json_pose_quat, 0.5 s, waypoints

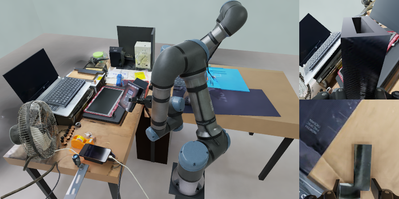R 231 -413 13, 0 0 -100, 77 63 0, 54. L 370 -40 149, 92 -26 -31, -40 -62 -68, 34. Camera 73 807 899, 17 -75 -64, -98 -22 0
{"right": {"position": [0.231, -0.413, 0.013], "rotation": [0.001, -0.427, -0.904, 0.002], "gripper": 0.054}, "left": {"position": [0.370, -0.040, 0.149], "rotation": [0.149, -0.695, 0.412, -0.570], "gripper": 0.034}}

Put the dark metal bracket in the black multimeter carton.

{"right": {"position": [0.241, -0.389, 0.098], "rotation": [-0.023, -0.490, -0.870, 0.048], "gripper": 0.043}, "left": {"position": [0.371, -0.040, 0.150], "rotation": [0.156, -0.687, 0.420, -0.571], "gripper": 0.015}}
